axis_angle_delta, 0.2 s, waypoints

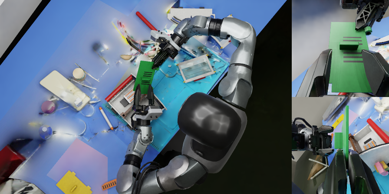R 268 -107 185, 17 96 -24, 64 -29 -71, 3. L 254 -29 175, 51 -85 14, -72 -51 -47, 38. Camera 130 154 1206, 10 -15 -98, -84 -55 0

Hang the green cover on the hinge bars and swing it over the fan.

right gripper: 0.0
left position: -0.2 0.1 -0.2; rotation: 0.84 0.29 -0.46 0.4; gripper: 3.8
